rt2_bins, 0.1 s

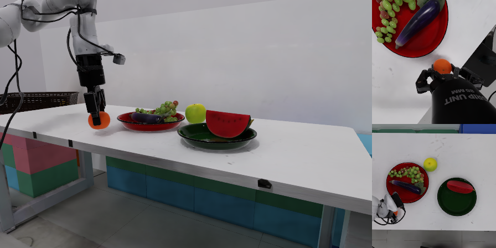R 323 144 42, 8 -4 -100, -50 -86 -1, 63. Camera 99 -639 203, 57 79 -22, 81 -59 0

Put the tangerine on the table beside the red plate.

0 128 128 126 128 128 128 186
